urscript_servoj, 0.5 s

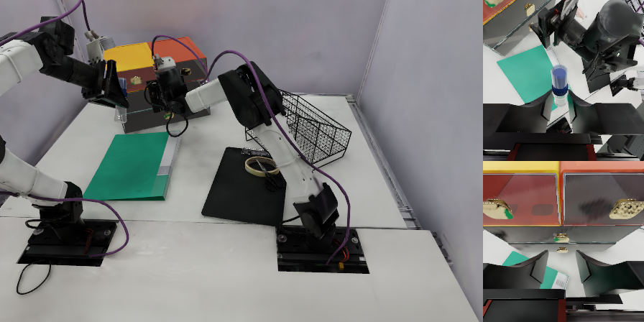R joints 50 134 100 17 24 6, 467 153 127, 87 41 -25, 43 -90 1, 63. L joints -2 65 66 -51 32 2, 265 216 231, 54 -54 -64, -39 -84 37, 29. Camera -437 -137 637, 76 3 -65, 4 -100 0
servoj([0.8724, 2.3309, 1.7486, 0.2961, 0.4171, 0.1111]) # right
rq_move(77) # right
servoj([-0.0265, 1.1302, 1.1514, -0.8872, 0.5588, 0.0422]) # left
rq_move(174) # left

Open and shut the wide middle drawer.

servoj([0.8749, 2.3309, 1.7490, 0.2971, 0.4172, 0.1126]) # right
rq_move(80) # right
servoj([-0.0009, 1.1516, 1.1978, -0.9267, 0.5760, 0.0779]) # left
rq_move(255) # left
